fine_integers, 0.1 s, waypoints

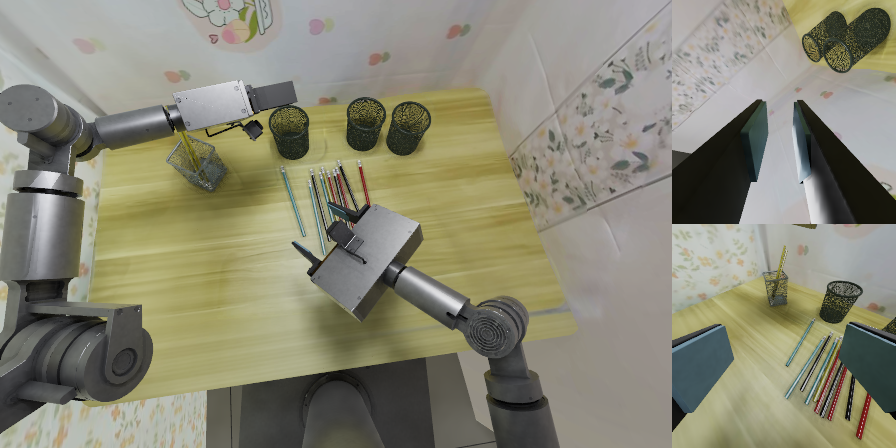R 391 37 167, 57 67 -49, 76 -65 -1, 82. L 582 88 262, 39 -91 -14, 53 35 -78, 19. Camera 251 28 640, 30 -4 -95, -2 -100 3
39062,3748,16705,-21750,-9910,-12710,8200,58194,8826,26180,2637,19569,-14691,1915

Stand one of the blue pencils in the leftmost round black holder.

36180,8817,12705,-23022,-8903,-10168,8200,58181,8856,26160,2641,19540,-14695,1956
